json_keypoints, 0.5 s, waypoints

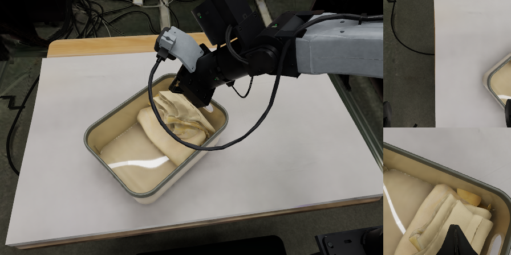R 330 44 148, 33 58 -74, 88 -47 2, 0. L 273 351 321, 47 -1 -88, 0 -100 1, 98. Camera -20 80 565, 51 -12 -85, -14 -99 5
{"right": {"points": [290.5, -26.2, 236.9, 321.1, 48.4, 147.5, 338.7, 39.0, 147.9]}, "left": {"points": [216.9, 352.0, 427.3, 273.1, 291.6, 321.9, 273.0, 409.8, 320.5]}}

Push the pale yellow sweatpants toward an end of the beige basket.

{"right": {"points": [278.9, -16.8, 200.2, 303.0, 54.7, 106.3, 320.8, 45.6, 106.2]}, "left": {"points": [217.0, 351.8, 427.3, 273.1, 291.4, 322.0, 273.2, 409.6, 320.6]}}
